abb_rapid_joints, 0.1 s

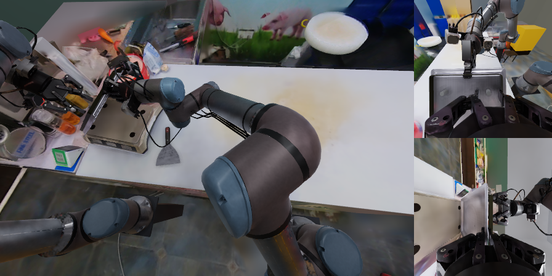R joints 132 -47 78 -194 -48 81, 417 448 314, 9 97 -21, 4 21 98, 10. L joints 116 -89 95 -70 -125 -49, 361 509 308, -7 -67 -74, -100 10 0, 51. Camera 78 -10 752, 39 11 -91, 12 -99 -7
T_ROB_R: MoveAbsJ [132.3,-47.0,77.8,-194.5,-48.1,80.6], vmax, fine, tool0;
T_ROB_R: g_MoveTo 9.7;
T_ROB_L: MoveAbsJ [116.0,-88.9,95.1,-70.3,-124.9,-49.2], vmax, fine, tool0;
T_ROB_L: g_MoveTo 50.6;

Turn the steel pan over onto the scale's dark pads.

T_ROB_R: g_MoveTo 0.4;
T_ROB_L: MoveAbsJ [119.3,-89.0,85.0,-66.0,-119.0,-49.1], vmax, fine, tool0;
T_ROB_L: g_MoveTo 50.3;
